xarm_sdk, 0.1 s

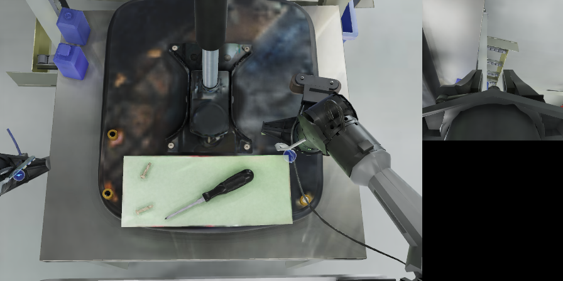R 288 -168 79, 17 -4 -98, 20 98 0, 23. L 243 337 130, 48 9 -87, -18 98 0, 24. Camera 27 3 919, 30 0 -95, -2 -100 0
right.set_servo_cartesian([287.7, -168.0, 79.1, -179.9, 10.2, 168.4])
right.set_gripper_position(229)
left.set_servo_cartesian([243.3, 337.5, 129.7, 179.8, 29.4, -169.9])
left.set_gripper_position(239)

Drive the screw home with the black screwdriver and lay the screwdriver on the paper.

right.set_servo_cartesian([289.6, -169.5, 86.2, -179.9, 11.4, 168.2])
right.set_gripper_position(242)
left.set_servo_cartesian([243.3, 337.6, 129.8, 179.8, 29.4, -169.9])
left.set_gripper_position(243)
